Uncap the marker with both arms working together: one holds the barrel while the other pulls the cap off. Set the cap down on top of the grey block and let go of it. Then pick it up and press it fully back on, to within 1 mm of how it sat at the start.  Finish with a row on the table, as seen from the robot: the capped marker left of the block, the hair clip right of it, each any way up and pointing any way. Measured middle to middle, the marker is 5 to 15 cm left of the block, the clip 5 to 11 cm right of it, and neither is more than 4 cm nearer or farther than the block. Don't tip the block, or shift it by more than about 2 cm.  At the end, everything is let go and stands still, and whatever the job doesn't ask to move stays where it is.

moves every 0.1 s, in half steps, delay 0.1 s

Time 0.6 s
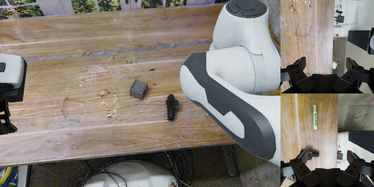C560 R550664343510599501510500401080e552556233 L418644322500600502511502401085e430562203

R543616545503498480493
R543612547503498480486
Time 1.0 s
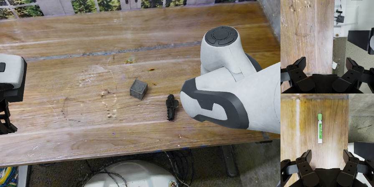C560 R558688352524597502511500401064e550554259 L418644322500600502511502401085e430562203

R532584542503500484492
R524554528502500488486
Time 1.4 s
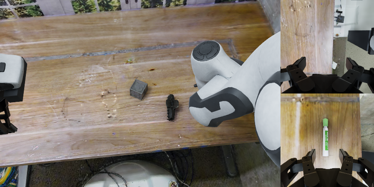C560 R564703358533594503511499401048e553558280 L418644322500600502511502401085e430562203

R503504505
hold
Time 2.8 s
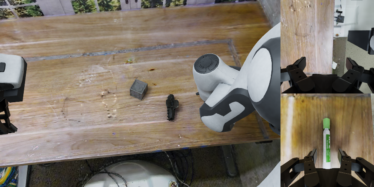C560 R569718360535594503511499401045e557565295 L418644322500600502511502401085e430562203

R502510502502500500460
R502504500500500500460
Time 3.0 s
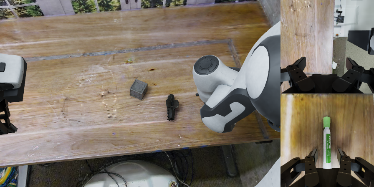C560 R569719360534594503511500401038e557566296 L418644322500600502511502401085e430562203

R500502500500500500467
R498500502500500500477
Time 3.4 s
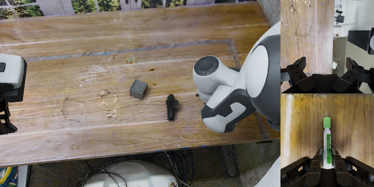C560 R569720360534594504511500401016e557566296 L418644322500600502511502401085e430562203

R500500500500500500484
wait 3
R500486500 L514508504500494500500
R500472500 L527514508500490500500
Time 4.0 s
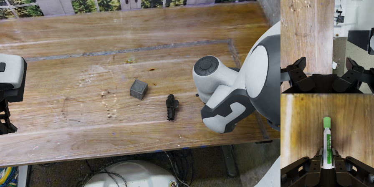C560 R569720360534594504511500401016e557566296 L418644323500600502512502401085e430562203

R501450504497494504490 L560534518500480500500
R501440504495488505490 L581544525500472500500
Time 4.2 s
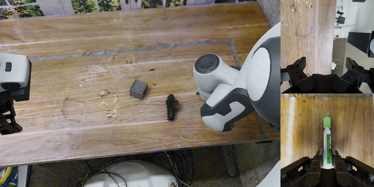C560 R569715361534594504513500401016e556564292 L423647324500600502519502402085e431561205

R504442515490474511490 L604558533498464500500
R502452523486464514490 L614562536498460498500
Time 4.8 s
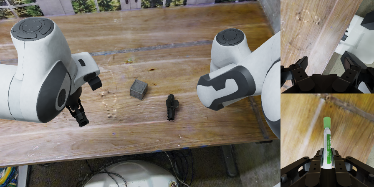C560 R570703369519598502552492415016e558561285 L454664333500600501556501417077e435556224

R505482543490440523490 L615564539498458500494
R503480543492440523490 L613562538498458500500
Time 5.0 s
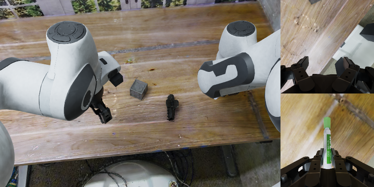C560 R571702373511599501569493428016e559561287 L467670336500600501568500427074e436554234

R504480541494442523490 L613562540500458500494
R504480541496442524490 L613562538500460502500
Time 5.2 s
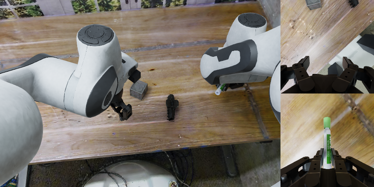C560 R571700377503600501584497446016e561562288 L478677340501600500579500438071e437555246

R504482541498442524490 L615564539500460502493
R506482541500444524490 L615562541500458500500
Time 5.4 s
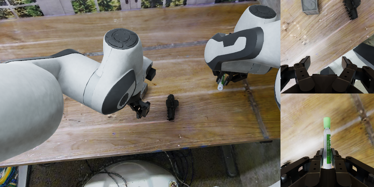C560 R572698381495600500594504465016e564563289 L490683343500600500587500450067e437557259

R504482539503450521490 L615562541500458500495
R503484535505456519490 L613562538500458502500
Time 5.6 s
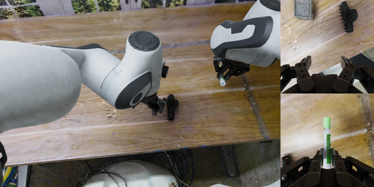C560 R572696385488599498598512485016e567565291 L502690347501600500594499465063e438562272

R501488520504470513490 L603556537500464502494
R502492514502480511490 L590550535500468502500
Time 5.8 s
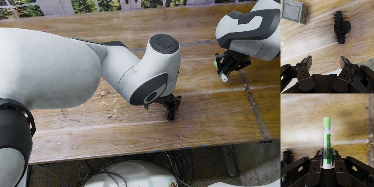C560 R573695389482598498598518499016e569566293 L514696351501600499598499479061e442568283

R501496506501490504490 L559532526500476502494
R497498504 L540520517502486502500
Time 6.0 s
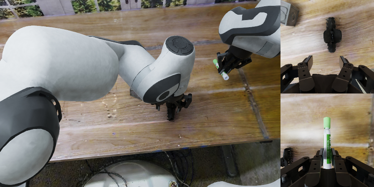C560 R573694390480598498598520505016e571567293 L522701353501600499599499489057e447574289

L515508508502494502500
L503502505
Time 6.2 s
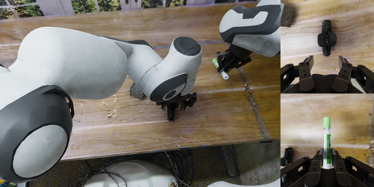C560 R573694390479598497598521506016e571567293 L526703355500600500600500493054e449576291

hold
hold
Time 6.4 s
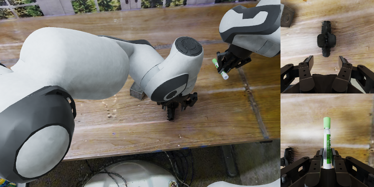C560 R573694390479598497598521506016e571567293 L526703355500600500600500494054e450576291

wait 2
L502514502
L501528504
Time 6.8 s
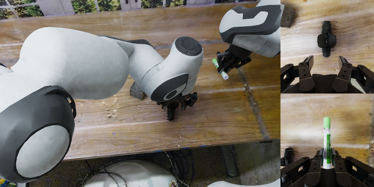C560 R573694390479598498598521506016e571567293 L526703355500600500600500494054e450577291

L503548505500498500500
L503558507
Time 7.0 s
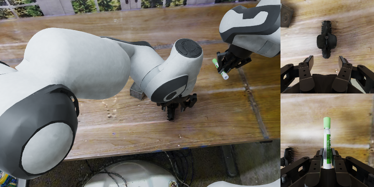C560 R573694390479598498598521506016e571567293 L526707355500600500600500494054e450578293

L503554505
L501544504
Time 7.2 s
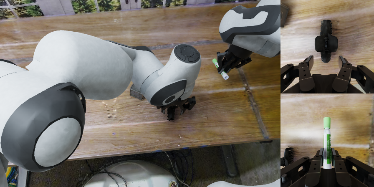C560 R573694390479598498598521506016e571567293 L526713356500600499600500494054e452581295

L500528502
L500522502
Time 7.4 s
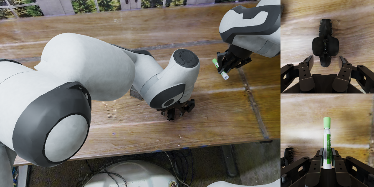C560 R573694390479598498598521506016e571567293 L526717356500600499600500494054e453584297

L502514502500500500460
L502508502500500500460
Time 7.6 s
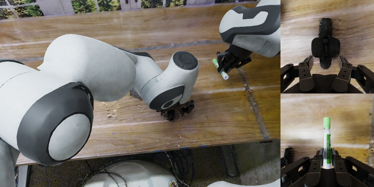C560 R573694390479598498598521506016e571567293 L526719356500600499600500494053e454585297

L500502502500500500460
L500500500500500500460
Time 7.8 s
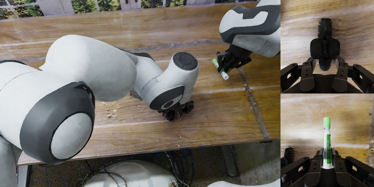C560 R573694390479598498598521506016e571567293 L526719356500600499600500495038e454585298

L500500500500500500466
L500500500500500500472
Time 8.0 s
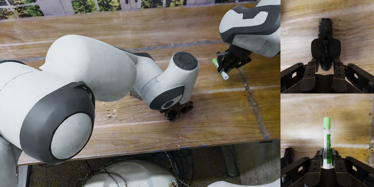C560 R573694390479598498598521506016e571567293 L526719356500600499600500495028e454585298

L500500500500500500473
L500500500500500500473
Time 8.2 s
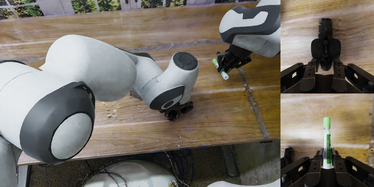C560 R573694390479598498598521506016e571567293 L526719356500600499600500495027e454585298

L498484500
L498466502
L487446518500494500490
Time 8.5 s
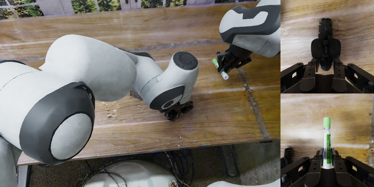C560 R573694390479598498598521506016e571567293 L526718356500600500600500495027e454584297

L478438535500490500490
L461462565498484500490
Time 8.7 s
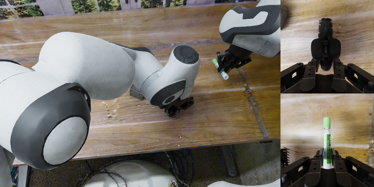C560 R573694390479598498598521506016e571567293 L525712359499600500600501497027e452582295

L457488580498480500490
L464520571498484498490
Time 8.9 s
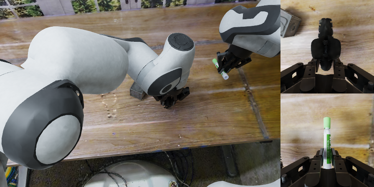C560 R573694390479598498598521506016e571567293 L520708366499600500600501504027e450581296

L478534549500490498490
L495538517
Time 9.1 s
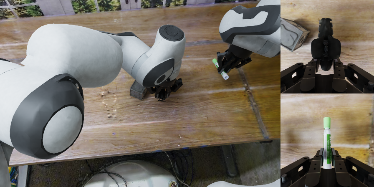C560 R573694390479598498598521506016e571567293 L516712374500600499599500510027e450585299

L501538506
L502530500
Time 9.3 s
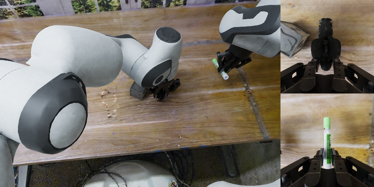C560 R573694390479598498598521506016e571567293 L516715374500600499599500511027e450587301

L500524502
L499512504
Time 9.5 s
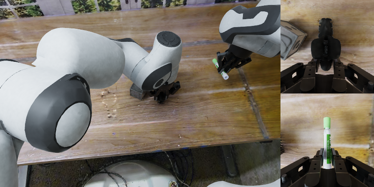C560 R573694390479598498598521506016e571567293 L516718374500600499599500511027e451589302

L502506502
L502502500500500500517
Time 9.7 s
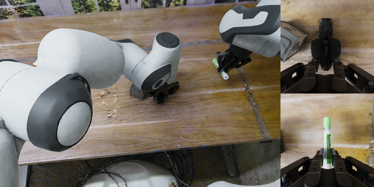C560 R573694390479598498598521506016e571567293 L516719374500600500599500511027e451589302

L500500502500500500517
L500500502500498500517
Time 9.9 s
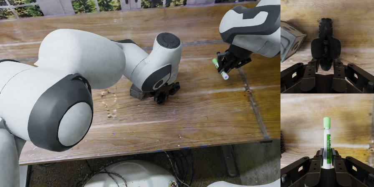C560 R573694390479598498598521506016e571567293 L516719374500600500599500511030e452589302

L500500500500500500511
hold
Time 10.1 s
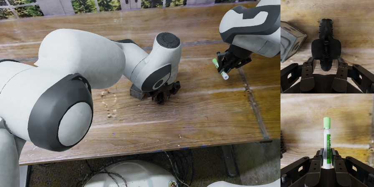C560 R573694390479598498598521506016e571567293 L516719374500600500599500511043e452590302

hold
hold
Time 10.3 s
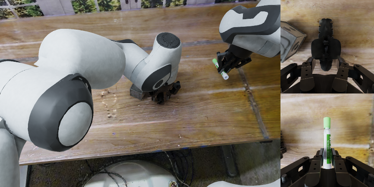C560 R573694390479598498598521506016e571567293 L516719374500600500599500511044e452590302

hold
R490502498502490500490 L501480496
R482502499504480503490 L501462494
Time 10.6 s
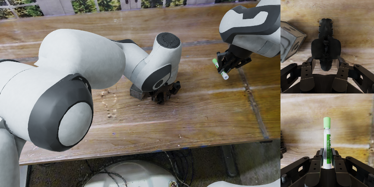C560 R572694390479598498598521507016e571567293 L516719374500600500599500511044e451589302

R460506498509460506490 L500428486
R448506498513444506490 L499410480
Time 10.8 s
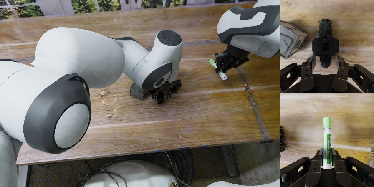C560 R570694390479598497596521518016e571567293 L516714374500600500599500511044e451586300

R438510496515436508490 L494422485499512496500
R436510496515434508490 L491442494499526492500
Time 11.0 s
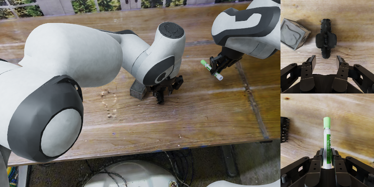C560 R562695389477597497586522546016e570567293 L517702372500600500600500507044e449580296

R439510498517434511490 L480474511503554484500
R439512498517434511490 L474484520507576479500
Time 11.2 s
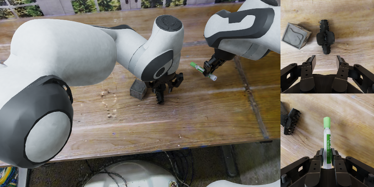C560 R557696389475597497575521562016e571567294 L516700372503600500600497495044e446578294

R438512498518434511490 L470488524512588474500
R436510498519436509490 L473492520512584476500
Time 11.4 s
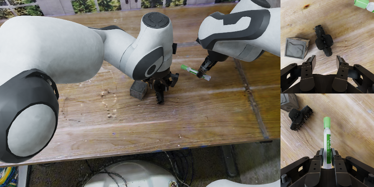C560 R551697388473596496557519580016e571568294 L513698375511599502593490466044e441577295

R464506498511464506490 L484494512509558483500
R464506498511464506490 L485494516515560482500
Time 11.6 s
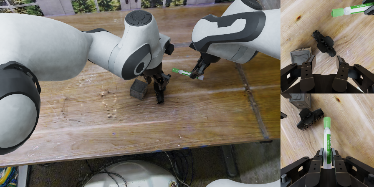C560 R544697388471596496539515591016e572568295 L510698377519598502580486441044e435577296

R456508499517446507490 L485492518522576479500
R458508499511464506490 L481494515515554482500
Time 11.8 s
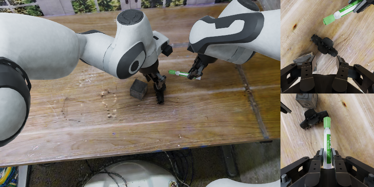C560 R541698388470595496524511596016e572569295 L509697379525597503562486423044e430578297

R458508497509470506490 L473496516517550484500
R458506499515456506490 L487490516527568482500
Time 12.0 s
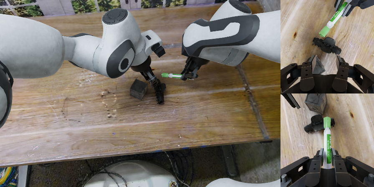C560 R536699387469595496508507599016e573570296 L505697382532595503540490409044e423580299

R436506496513464508490 L488490512525556482495
R438506496507480505490 L477500515516534486495
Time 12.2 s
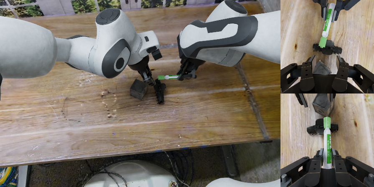C560 R531699387467594496495502600016e574570297 L505695383538593504522495402044e419581300

R460502496502492500490 L495500503507516495500
R472502500 L511496496
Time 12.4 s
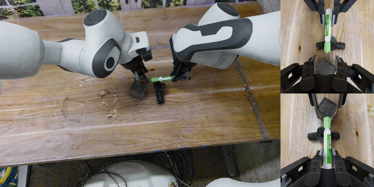C560 R525699386466594496490500599016e573571298 L502696384542591504512499401039e414583301

R489502502 L504496499
hold
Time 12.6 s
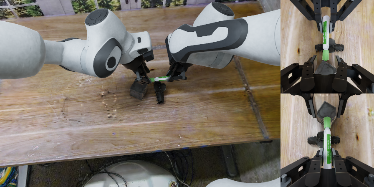C560 R523699386466594496489500599016e572571298 L503695384542591504511499401039e414583301

hold
hold
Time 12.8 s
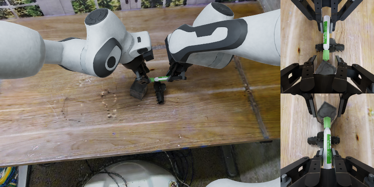C560 R523699386466594496490500599016e572571298 L503695384542591504511499401039e414583301

hold
hold
hold
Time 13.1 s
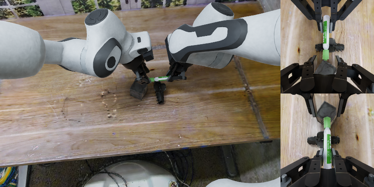C560 R523699386466594496490500599016e572571299 L503695384542591504511499401039e414583301

hold
hold
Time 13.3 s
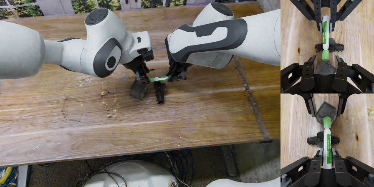C560 R523699386466594496490500599016e572571299 L503695384542591504511499401039e414583301

hold
L502506500
L504510501
L510520504
L513528506
